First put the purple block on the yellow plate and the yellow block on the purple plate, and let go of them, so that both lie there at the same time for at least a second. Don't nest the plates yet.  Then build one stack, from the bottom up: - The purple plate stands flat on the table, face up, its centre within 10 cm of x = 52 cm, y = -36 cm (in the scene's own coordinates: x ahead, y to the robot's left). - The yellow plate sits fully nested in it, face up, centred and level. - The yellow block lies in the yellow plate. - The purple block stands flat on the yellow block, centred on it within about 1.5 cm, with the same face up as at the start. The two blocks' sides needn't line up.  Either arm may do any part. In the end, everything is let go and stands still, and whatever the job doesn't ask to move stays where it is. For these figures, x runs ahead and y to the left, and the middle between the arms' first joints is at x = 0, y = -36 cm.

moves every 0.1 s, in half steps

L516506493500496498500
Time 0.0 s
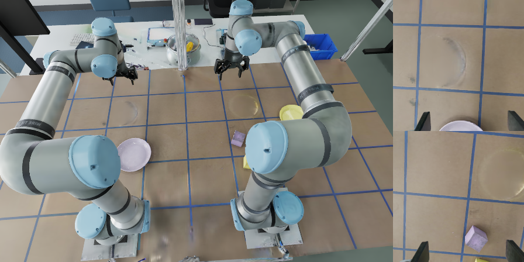C561 R538680417501600494599500517088 L413686414489599510599510512088

L535512484498492498500
L576524466496482496500
L611534450494474492500
L642544434495466490500
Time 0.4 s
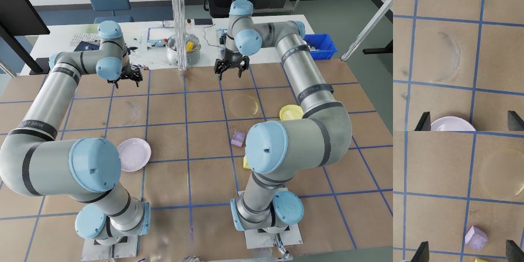C561 R538680417501600494599500517088 L421688411490599508598508519088

L663552425493462490500
L673556420493458488500
L679558416493458488500
L681560415493456488500
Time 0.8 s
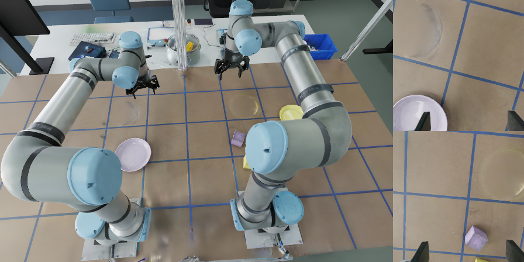C561 R538680417501600494599500517088 L441695402494600504594504535088

L683560415493456488500
L685560415493456488500
L685562415491456487500
L685562415491456487500
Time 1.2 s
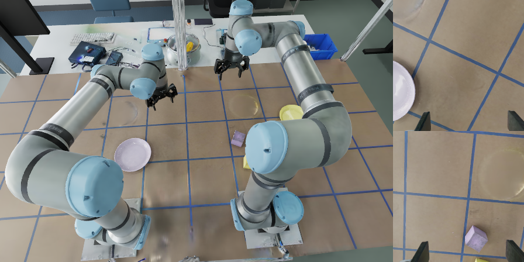C561 R538680417501600494599500517088 L463702392499600500586501551088

L685560415491456487500
L685560415491456487500
L685562413491456487500
L685562413491456487500
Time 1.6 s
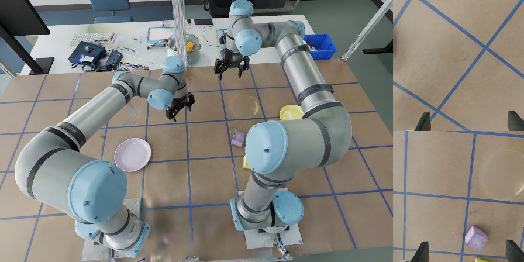C561 R538680417501600494599500517088 L485709382505600497575498566088

L685562413491456487500
L685562415491456487500
L685562415493456488500
L685562415493456488500
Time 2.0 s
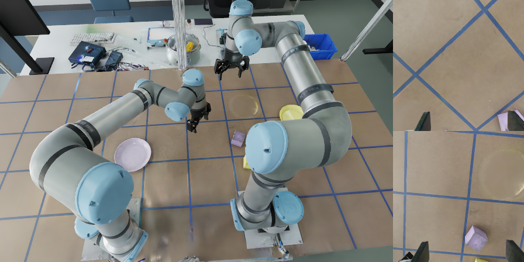C561 R538680417501600494599500517088 L508717372511599495561497579088

L685562415493456488500
L685560415491456487500
L685558415491456487500
L685558415491456487500
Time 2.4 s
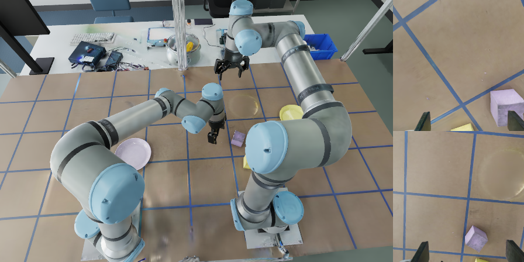C561 R538680417501600494599500517088 L530724362517598494545498589088

L685560415493456488500
L681558419493456488500
L675556420493458488500
L648546433493464490500
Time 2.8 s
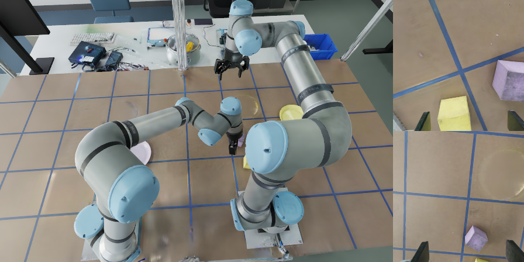C561 R538680417501600494599500517088 L551731353523597495528499596088

L621538445494472492500
L589528459496480494500
L564520472498486496500
L541512480498490496500
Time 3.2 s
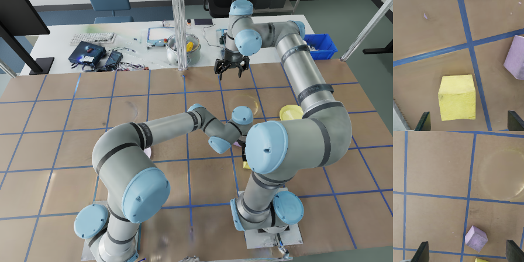C561 R538680417501600494599500517088 L563735347526596495519500598088

L529508488498494498500
L516504493
L510502497
L506500498
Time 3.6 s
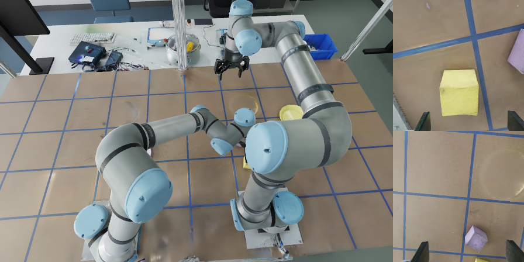C561 R538680417501600494599500517088 L566736346527596495517500599088

L504500498
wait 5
L502520494502498500500
L505540488
L511570485502496500500
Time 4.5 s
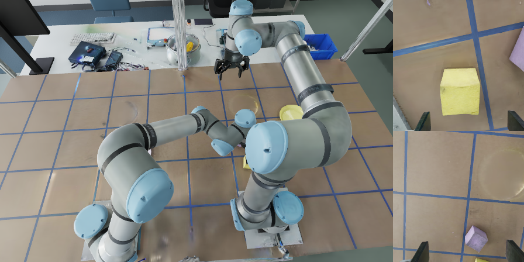C561 R538680417501600494599500517088 L567738345527596495516500599088

L517594483
L519598485
L521596489
L516578493
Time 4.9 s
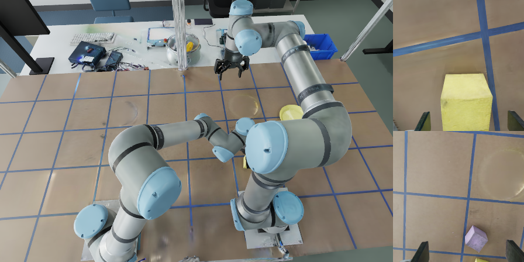C561 R538680417501600494599500517088 L569749344527596496515500599088

L512560495
L508542496
L506528498
L502518500
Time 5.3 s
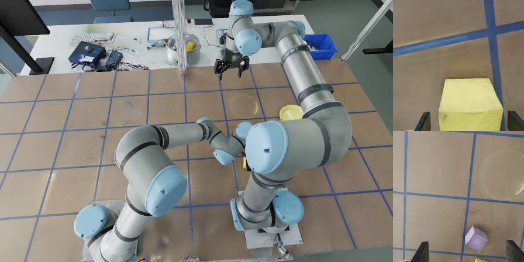C561 R538680417501600494599500517088 L570755343527596496515500599088

L502510500
L500506500
hold
hold
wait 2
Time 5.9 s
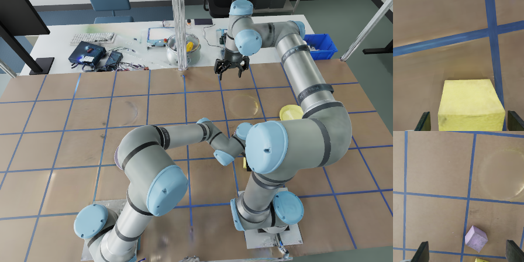C561 R538680417501600494599500517088 L571755343527596496515500599088

L500500500500498500460
L500500500500498500460
L500500500500500500460
hold
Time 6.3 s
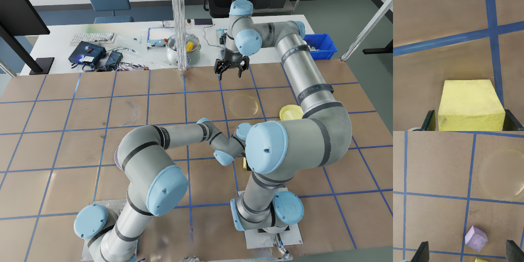C561 R538680417501600494599500517088 L571756343527596496514500599070

L500498500500500500460
L500498500500500500460
L498478500500500500460
L496456500498502500460
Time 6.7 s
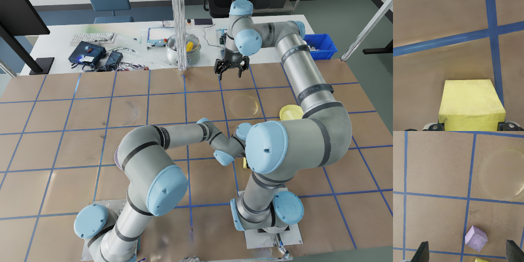C561 R538680417501600494599500517088 L571755343527596496514500599051

L470422502500510500460
L447390507500520498490
R505516490500504500500 L403398512500534498490
R511530481500510500500 L365416512500548500490
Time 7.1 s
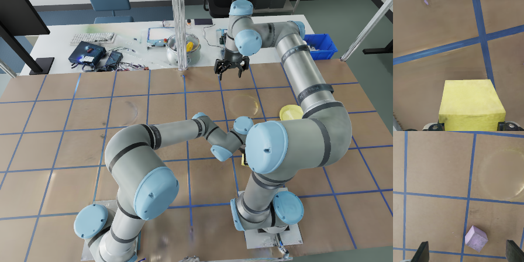C561 R538680416501600494599500517088 L565745344527596494522500598051

R525566455502520500500 L337444514500558500490
R536594436504530500500 L319468515500564500490
R545622417504538500500 L309482515500566500490
R552642405504544498500 L305490514500568498490
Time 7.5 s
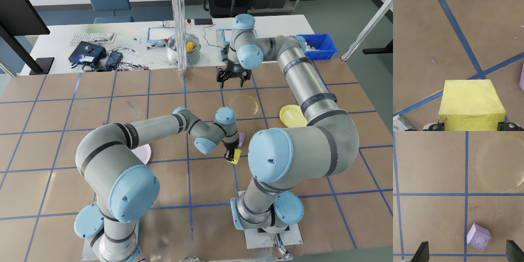C561 R542690410500600495600500506088 L544740345524596488546500589051

R554652397504546498500 L303494514500570498490
R556658393504548498500 L303496514500570498490
R559662389504548498500 L303498516500570500490
R561662389506550498500 L301498516500570500490
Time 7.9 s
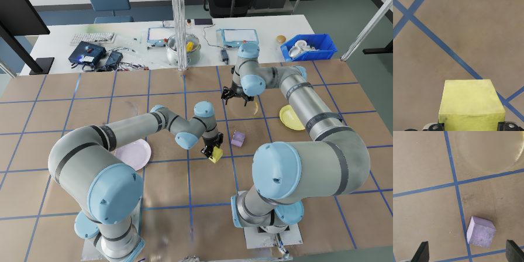C561 R548709397500600497599500486088 L520739347520596481570500572051

R558658393506548498500 L301498516500570500490
R556652397506546500500 L301498516498570500490
R547626413504538500500 L301498516498570500490
R538602428502532500500 L301498516498570500490
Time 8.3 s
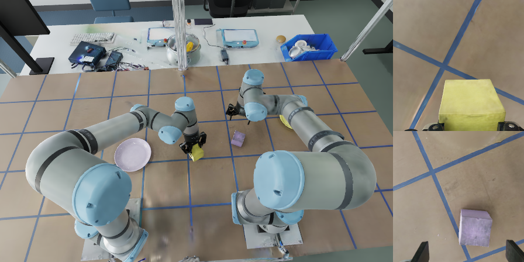C561 R555727385500600499595500468088 L496739350513596476588500548051

R525572447502524500500 L301498516500570500490
R518550463502516500500 L301500516500570500490
R511532477502510500500 L301500514500570500490
R509522485500506500500 L299500514500570500490
